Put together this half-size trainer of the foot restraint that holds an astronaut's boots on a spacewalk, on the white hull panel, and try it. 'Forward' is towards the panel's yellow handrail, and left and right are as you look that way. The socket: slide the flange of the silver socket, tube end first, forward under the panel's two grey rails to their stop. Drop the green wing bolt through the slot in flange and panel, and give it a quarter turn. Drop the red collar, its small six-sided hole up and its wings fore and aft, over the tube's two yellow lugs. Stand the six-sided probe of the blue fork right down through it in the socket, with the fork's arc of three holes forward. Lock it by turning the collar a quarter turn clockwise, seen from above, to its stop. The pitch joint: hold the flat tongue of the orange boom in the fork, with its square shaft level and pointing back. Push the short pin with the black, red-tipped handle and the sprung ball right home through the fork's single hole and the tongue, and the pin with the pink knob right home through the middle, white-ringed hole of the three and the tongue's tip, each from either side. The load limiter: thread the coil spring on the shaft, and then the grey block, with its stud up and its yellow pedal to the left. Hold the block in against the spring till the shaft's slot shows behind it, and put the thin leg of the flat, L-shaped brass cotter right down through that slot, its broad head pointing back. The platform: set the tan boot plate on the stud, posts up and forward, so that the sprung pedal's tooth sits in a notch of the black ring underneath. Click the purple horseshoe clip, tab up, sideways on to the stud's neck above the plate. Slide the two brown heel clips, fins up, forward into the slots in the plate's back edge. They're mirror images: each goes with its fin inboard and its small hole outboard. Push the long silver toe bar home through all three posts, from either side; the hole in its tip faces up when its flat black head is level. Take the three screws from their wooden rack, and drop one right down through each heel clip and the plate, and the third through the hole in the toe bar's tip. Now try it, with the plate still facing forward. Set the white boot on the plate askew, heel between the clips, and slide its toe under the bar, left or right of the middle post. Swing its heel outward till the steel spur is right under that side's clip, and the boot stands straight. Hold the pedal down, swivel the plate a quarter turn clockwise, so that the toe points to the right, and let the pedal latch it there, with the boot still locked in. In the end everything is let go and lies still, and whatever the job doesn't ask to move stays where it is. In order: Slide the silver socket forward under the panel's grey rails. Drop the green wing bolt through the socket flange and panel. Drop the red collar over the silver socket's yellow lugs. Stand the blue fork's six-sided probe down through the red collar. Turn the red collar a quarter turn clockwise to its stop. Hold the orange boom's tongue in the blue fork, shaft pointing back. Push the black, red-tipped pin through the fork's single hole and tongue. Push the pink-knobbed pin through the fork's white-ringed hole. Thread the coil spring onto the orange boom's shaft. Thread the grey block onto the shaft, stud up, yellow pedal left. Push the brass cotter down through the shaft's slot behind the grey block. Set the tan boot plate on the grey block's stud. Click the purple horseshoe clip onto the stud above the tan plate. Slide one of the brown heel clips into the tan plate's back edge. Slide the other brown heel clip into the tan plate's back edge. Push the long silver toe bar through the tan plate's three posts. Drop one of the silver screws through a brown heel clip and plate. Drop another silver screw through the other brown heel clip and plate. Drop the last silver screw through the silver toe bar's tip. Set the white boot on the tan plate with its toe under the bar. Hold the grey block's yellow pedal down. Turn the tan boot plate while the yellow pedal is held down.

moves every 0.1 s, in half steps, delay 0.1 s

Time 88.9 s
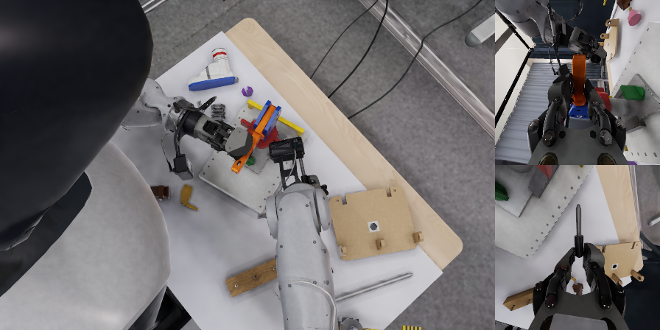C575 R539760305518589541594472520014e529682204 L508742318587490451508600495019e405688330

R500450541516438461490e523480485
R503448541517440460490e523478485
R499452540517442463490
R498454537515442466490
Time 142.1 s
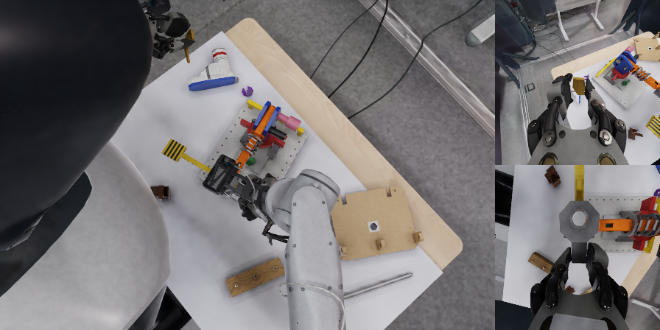C575 R504745297460588525551499586028e530681202 L477717372585547523527499404021e410611377

hold
hold
hold
hold
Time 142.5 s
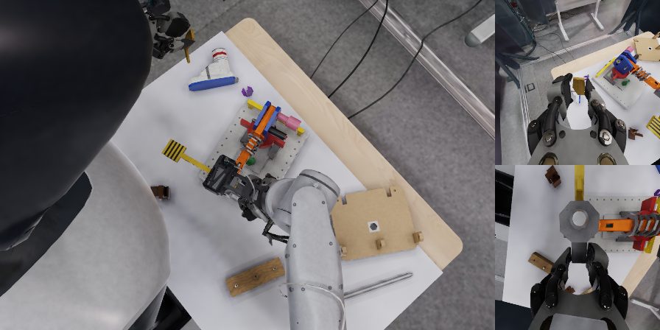C575 R504745297460588525551499586028e530681202 L477717372585547523527499404021e410611377

R503500505
R505502509501500498490
R504502511
R501500508e530476511
R502498510e538470513
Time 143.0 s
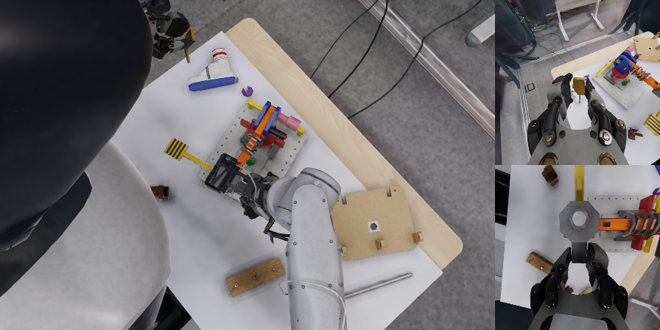C575 R504746298460588526551498586028e531681203 L477717372585547523527499404021e410611377

R512500504
R509500508
R504498511
R503498513e527476517
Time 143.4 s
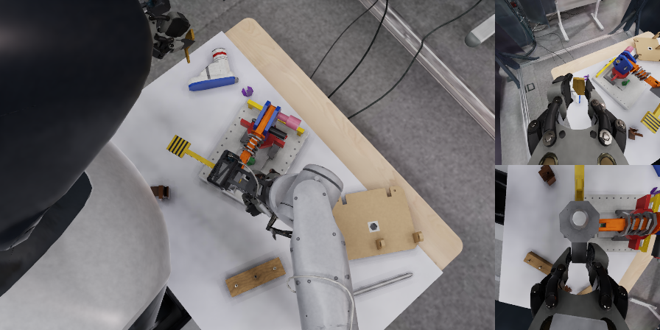C575 R506746300461588526551498586028e535677206 L477717372585547523527499404021e410611377

R504498514e533470519
R514498509
R511498512
R506498512
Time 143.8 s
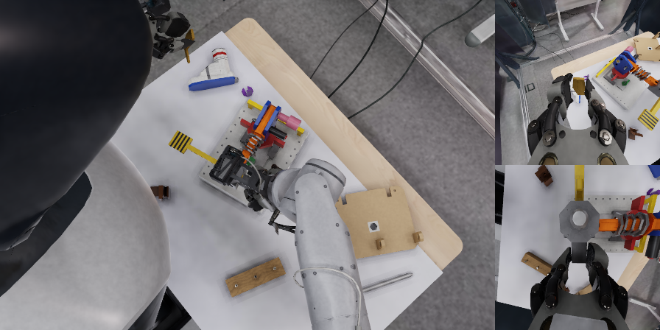C575 R507746302460588526551498586028e539673209 L477717372585547523527499404021e410611377

R504498514e520478516
R504498514e525474517
R512498510
R511498512501502498490
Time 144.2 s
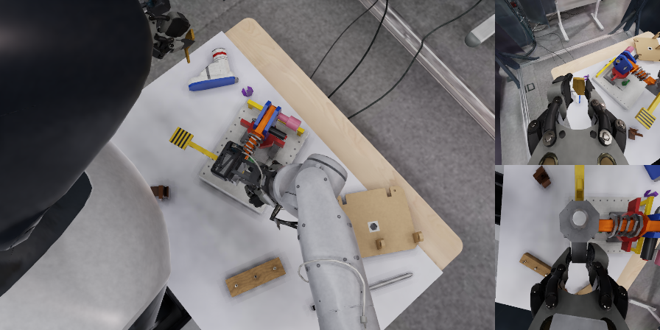C575 R508746304460588526551498586028e542670212 L477717372585547523527499404021e410611377

R507498513
R507498513e515480517
R509496515e518476519
R510496513
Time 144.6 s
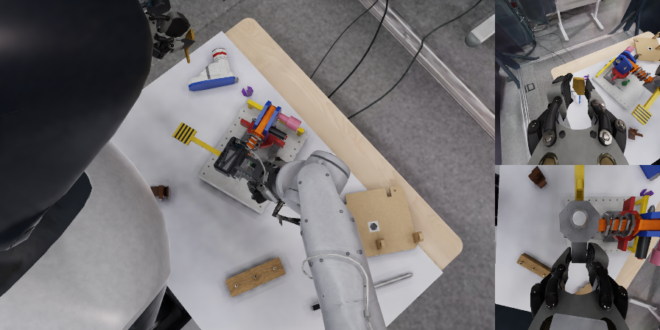C575 R509746306460588527552498586028e543669213 L477717372585547523527499404021e410611377

R509498515
R507498511
R507498511e511484512
R507498513e513480516
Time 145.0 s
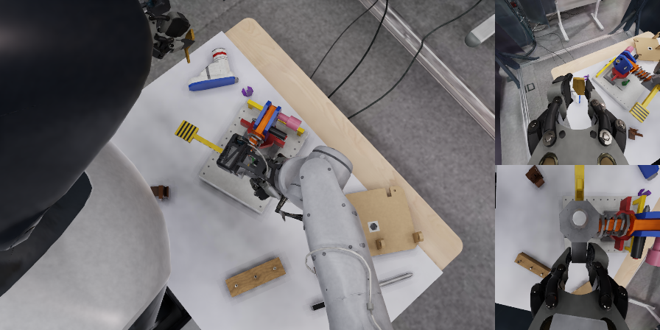C575 R510746308460588526551498586028e544667216 L477717372585547523527499404021e410611377

R510498513500502500490
R509498515
R509498515
R511498514e509484515
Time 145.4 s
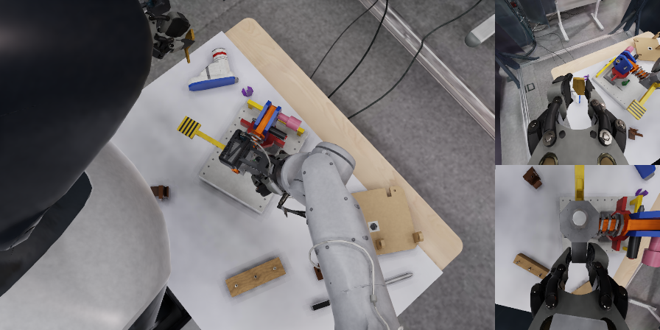C575 R511746309460588526552498585028e546665218 L477717372585547523527499404021e410611377

R511498514e510480516
R511498514
R510498516
R510498513501504498490
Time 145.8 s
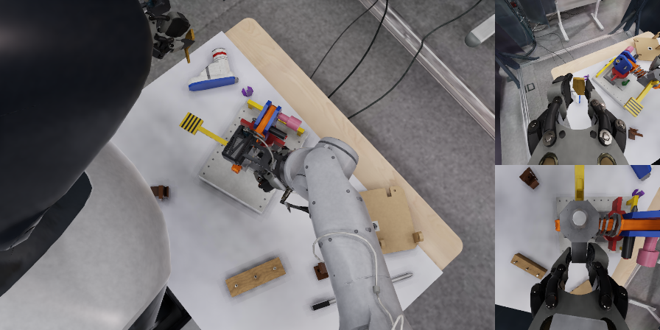C575 R512745311460588526552498585028e547663221 L477717372585547523527499404021e410611377

R508498509
R506498505e505490507
R506498505e505490507
R506498505
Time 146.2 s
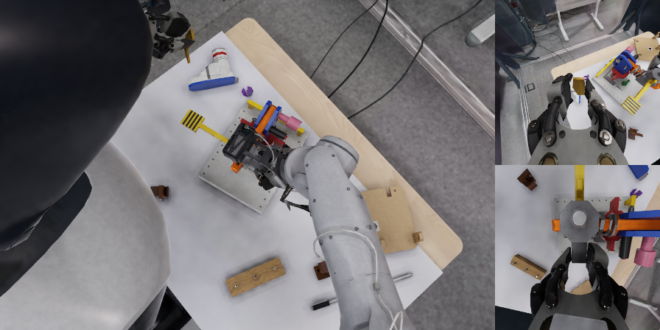C575 R512745312460588527553498585028e547662222 L477717372585547523527499404021e410611377

R506498505
R506498505
R506498505
R506498505
R506498505
R505498504
R505498504
R505498504
R505498504
R505498504
R505498504
R506498505
R506498505
R506500505
R506500505
R506498505
R506498505
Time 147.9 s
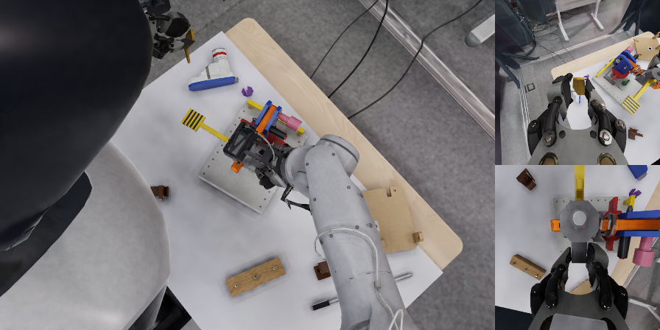C575 R513745313460588527553498585028e548662222 L477717372585547523527499404021e410611377

R506498505
R506498505
R505498504
R505500504
R506500505
R506498505
R506498505
R506498505
R506498505
R506498505
R506498505 L494492495504504498490
R505498504 L489484491507508498490
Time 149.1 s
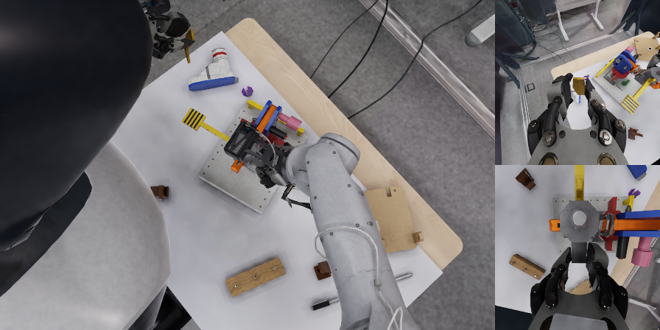C575 R513745313460588527553498585028e547661223 L477717371586547523525500403021e411611377

R505498504 L480472476521524496490
R506498505 L476458463535538492490
R506498505 L479464450540548491490
R506498505 L485470442544554490490
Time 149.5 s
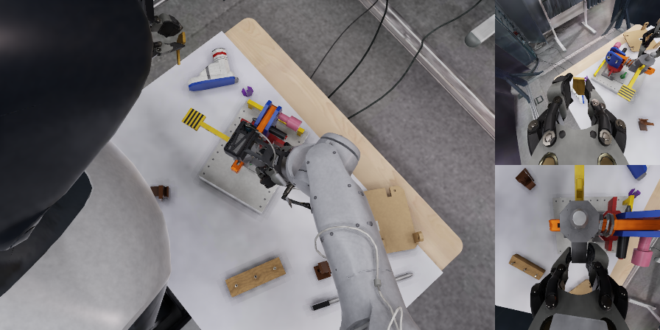C575 R513745313460588527553498585028e547661223 L474710365591539512506518402021e412609376

R506498505 L492478437547556487490
R506498505 L494486434545556485490e527508499
R505498504 L501494429544556484490e525512497
R505498504 L507496428544554481490
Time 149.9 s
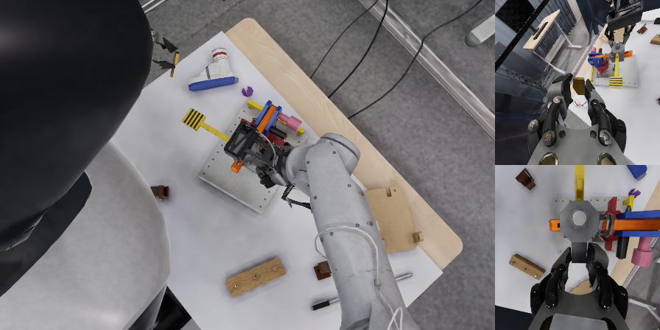C575 R513745313460588527553498585028e547661223 L473705350594528482469555422021e418609376

R506498505 L517502416542554477490
R505498504 L523508405540554473490
R505498504 L540514403541546462490e406568514
R506498505 L552520391543544453490e416600509
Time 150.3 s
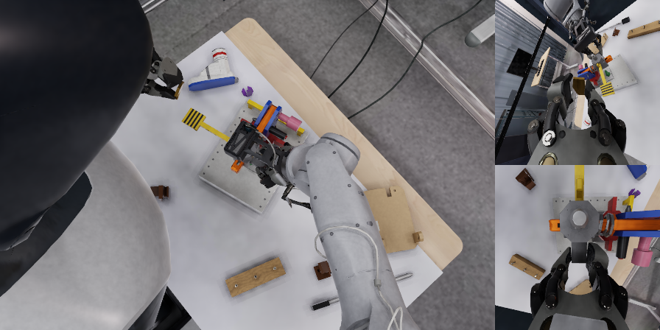C575 R513745313460588527553498585028e547661223 L475706336588524460457573447020e417614376

R506498505 L567534385544534448490e440632498
R506498505 L576548384542524444490e469652485
R506498505 L584562393536512449490e498662470
R506498505 L588572404528504456490e521662455
